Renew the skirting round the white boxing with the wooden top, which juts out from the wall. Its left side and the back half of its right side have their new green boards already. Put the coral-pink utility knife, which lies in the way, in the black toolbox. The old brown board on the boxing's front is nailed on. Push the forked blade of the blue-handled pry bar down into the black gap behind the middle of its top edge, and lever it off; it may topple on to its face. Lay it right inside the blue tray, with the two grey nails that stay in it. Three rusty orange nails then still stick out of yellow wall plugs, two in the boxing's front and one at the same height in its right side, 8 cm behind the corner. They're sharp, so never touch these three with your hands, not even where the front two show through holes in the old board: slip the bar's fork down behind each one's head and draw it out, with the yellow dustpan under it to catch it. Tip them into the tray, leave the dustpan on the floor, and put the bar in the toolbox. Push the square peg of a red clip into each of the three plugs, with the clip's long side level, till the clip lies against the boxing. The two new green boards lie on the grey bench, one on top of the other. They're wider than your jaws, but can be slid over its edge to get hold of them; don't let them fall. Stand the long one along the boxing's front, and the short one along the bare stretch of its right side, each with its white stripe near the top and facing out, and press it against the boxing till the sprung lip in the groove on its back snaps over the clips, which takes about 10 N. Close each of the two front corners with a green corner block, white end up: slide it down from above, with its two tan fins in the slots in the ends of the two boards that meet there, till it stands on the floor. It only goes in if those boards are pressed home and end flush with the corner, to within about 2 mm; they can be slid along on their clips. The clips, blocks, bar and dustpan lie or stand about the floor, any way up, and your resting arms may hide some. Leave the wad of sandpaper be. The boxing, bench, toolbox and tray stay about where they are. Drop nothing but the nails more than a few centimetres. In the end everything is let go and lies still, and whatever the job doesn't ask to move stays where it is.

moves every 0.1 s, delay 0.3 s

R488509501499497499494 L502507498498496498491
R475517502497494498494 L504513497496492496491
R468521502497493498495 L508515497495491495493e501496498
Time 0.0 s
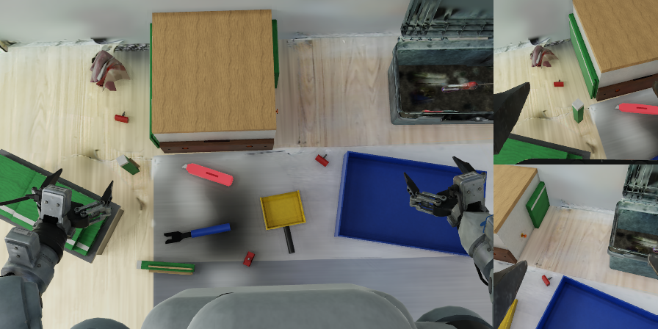C580 R589740295476560576595498531102e598688148 L425737290518559579597500477102e433692142

R477514502498495498500e520497510 L507509498497494496500e489489497
R476514502498495499494e523497512 L508512495496495496490
R471519501497493497494 L506515495495492496491
R467522501496492497500 L508515497495491495493e500502501
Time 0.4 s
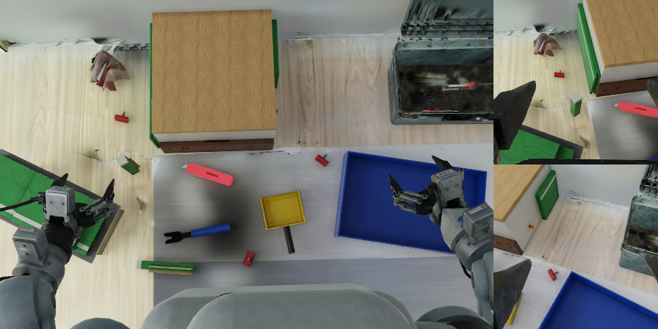C580 R581746296473563573593496537096e602689151 L425742289512562577599495489093e435692142

R477514501498495499500 L508509500497494496500e489494500
R478514502498495499494 L508512496496495496490
R473520502497494498494e523507524 L507515495495493495491
R468521503497492497500e525509530 L508515497495491494493e503506503
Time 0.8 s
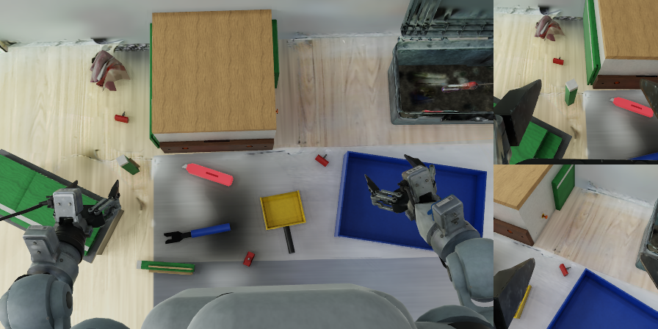C580 R571753296470567568589494545091e610690157 L427747288507566575599489501084e436692142

R477516500497494498500 L507509499497494496500e492499502
R478515501498495499494 L507511497497495497490
R474519502497494497494 L506514496496492496491
R469522502496493497500e514516534 L508516497495490494494e492504505
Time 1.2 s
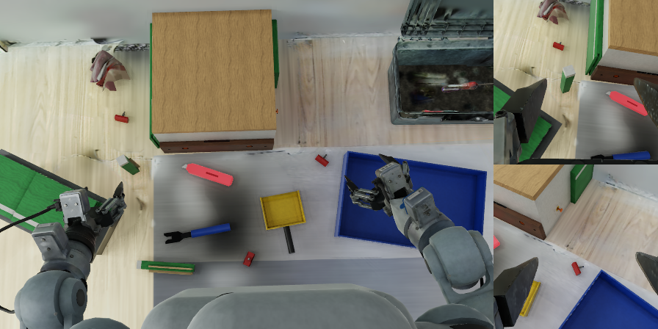C580 R561760297466571562585493553086e617694166 L429753286503571570598483512076e436693143

R477514503498495499500e514508527 L507511498496494496500e485499504
R478515501498494498494 L507511498497495497490
R473520501497493497494 L506514497496492496490
R469521502497493497495 L508517496495491494493e502511507
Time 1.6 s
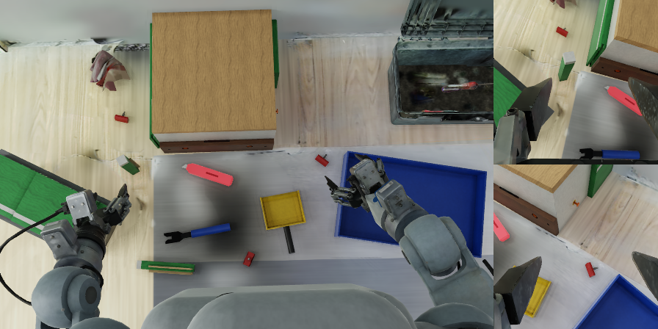C580 R551767298464574557580493559080e621699176 L430758284500575566594479525067e435695144

R478516502498494498500 L506512498496494496500e491504506
R479516501498493497494 L505512498496494497490
R474520501497494497494e517498561 L506514497496492495491
R471522502497492496500 L508516497495491494493e502511508
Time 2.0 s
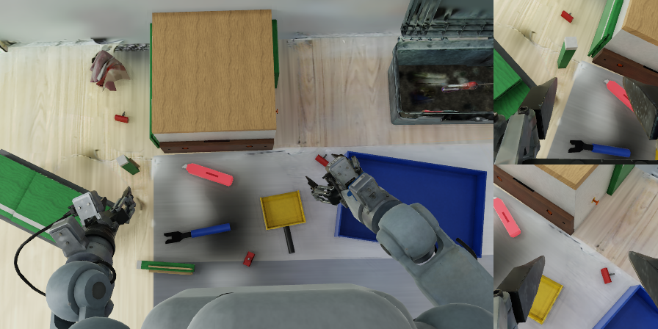C580 R540774299462577551575493566075e627702192 L432764283497579561590475536058e436698146

R479516501498494497500 L505512498497494497500e486503507
R480516502498494497494 L505511498497494497490
R475520502497493497494 L506516495495492495491
R472521504498492497500 L507516497495491495493e497511510
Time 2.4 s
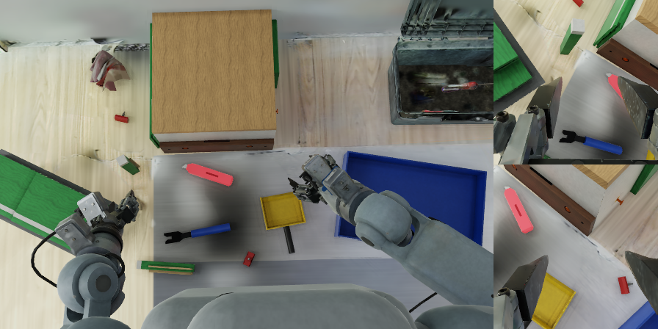C580 R530781299461580545569493572069e632702214 L434769282495583556583473548049e437702149

R480515503499494497500 L505512498496494496500e481503509
R480516503498495497494e489500542 L505512498496495497490
R475519503497494497494 L505515497496492496491
R471521504498492497500 L508516497495490494494e495509510
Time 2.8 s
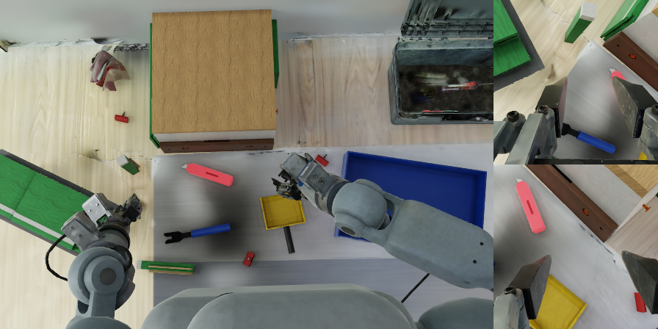C580 R520788299460583538562494579064e629703232 L435775280494586550576471559040e436706151

R481516504499495497500 L505512498496493496500e480502510
R481516502498495497500e481499535 L504511498497495498490
R476519503497494497500e475499541 L506515496495492496490
R472521505498493496500 L507517496495490494493e493508512
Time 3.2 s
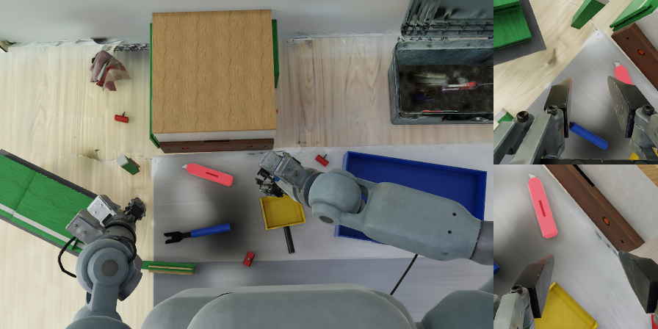C580 R510795300460586532555495584059e623705248 L437780279494590544566471569032e435709155

R482516505499495497500 L505511499497493496500e482502510
R481517502498495497500 L503513496496495498490
R477521503497494497500e470497532 L506515496495492496491
R470521503497492497500e463498534 L507517496495491495493
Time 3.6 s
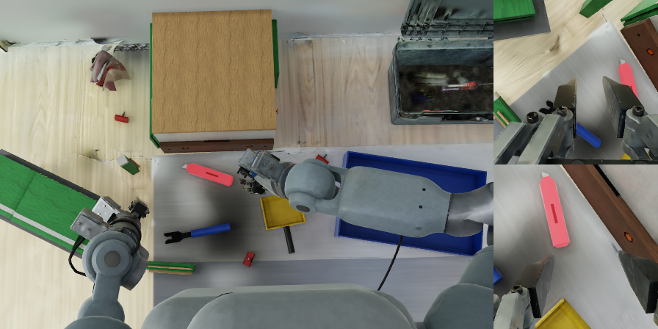C580 R500802301461588525547496588059e613706262 L439785277494592538556472578023e433711159

R484516505499495497500 L505512499497494496500e496505508
R483516504498495497500 L505512497496493496493e491504509
R477521502497494497500e463495525 L504514496495492496494
R471521505498493497500e455493529 L506517496495491495500
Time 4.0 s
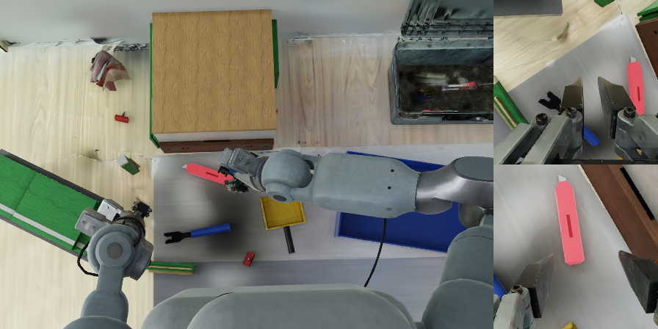C580 R490809301462590519540498592059e601705273 L441791276496595531546474585014e434715162

R484516506499495496500 L504512497496493497500
R496508505 L504516497495491496500e494506511
R502503502 L508522496493486493500e493508515
R502502500e494485514 L507527492491485493493
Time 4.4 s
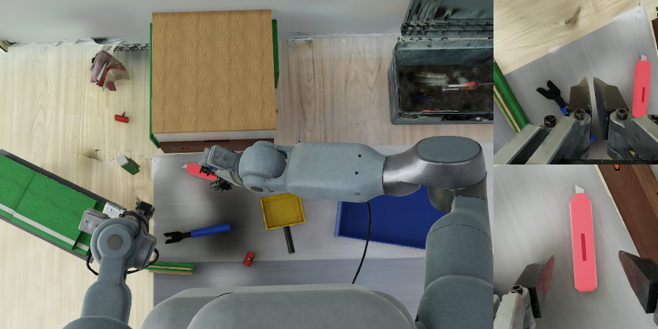C580 R480816302463592512532500595059e588704281 L443796274498597525535477591007e434717166

Re492482517 L509528493491485492493
R502500503 L507525494492486492500e497507514
R502501502 L504521496494488494500e486503513
Re494487511 L502517496495491497500
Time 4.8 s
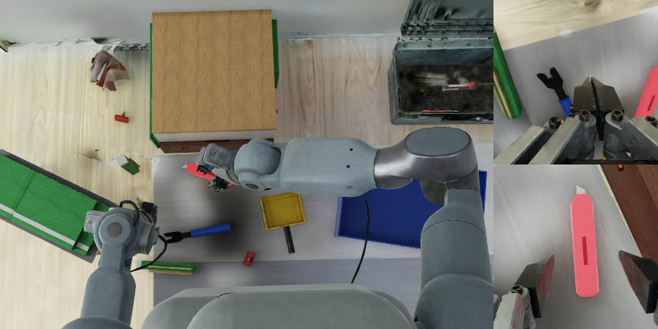C580 R479817302464593511532501595059e584702284 L446805272504599515515485598001e434721171

Re492483515 L504510497497495498500
R501500503 L504508498497496497500e486499507
L503509498497495497500e481498508
L500509498497496499500
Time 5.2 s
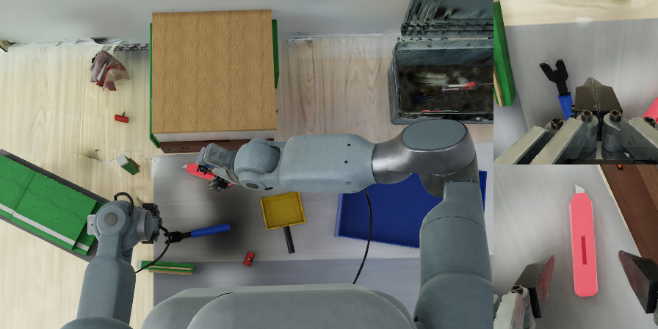C580 R479817302464593511531501595059e583699287 L448812270509599508498492600000e433723175

Re492486512 L504508497497497498500
Re491485512 L503506498498497498500e491499505
R502500502 L502506498498496498500e488498505
L501507498498497499500
